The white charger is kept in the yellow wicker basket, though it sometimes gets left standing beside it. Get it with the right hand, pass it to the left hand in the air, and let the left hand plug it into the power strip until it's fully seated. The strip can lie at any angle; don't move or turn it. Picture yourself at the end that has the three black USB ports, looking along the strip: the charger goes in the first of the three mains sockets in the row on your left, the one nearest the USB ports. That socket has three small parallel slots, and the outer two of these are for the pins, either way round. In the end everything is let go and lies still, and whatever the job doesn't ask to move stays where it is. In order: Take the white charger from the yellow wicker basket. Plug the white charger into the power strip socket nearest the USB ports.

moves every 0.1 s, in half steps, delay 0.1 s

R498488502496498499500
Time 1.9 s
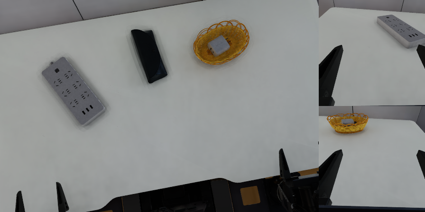C578 R590682261483499599599496516098 L424685236477504597597495523097

R495480503490498498500
R489458514479496494493
R486444524469494491493
R478430543459492489493
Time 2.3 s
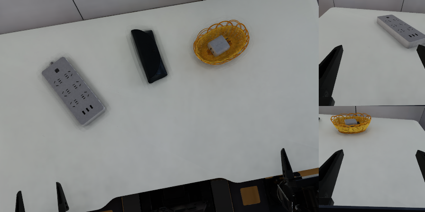C578 R588674263481507598598495520092 L424685236477504597597495523097

R472430558451488488500
R472438582449492487494
R463448597447490487500
R446466614446484485494
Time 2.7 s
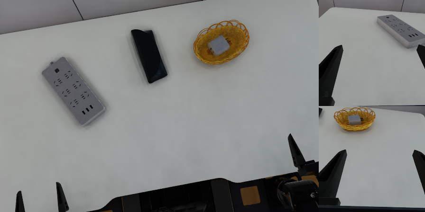C578 R582658275474536590595494530084 L424685236477504597597495523097

R441480630444486482500
R437504643442486482495
R429522654442484482500
R421552661440484482495
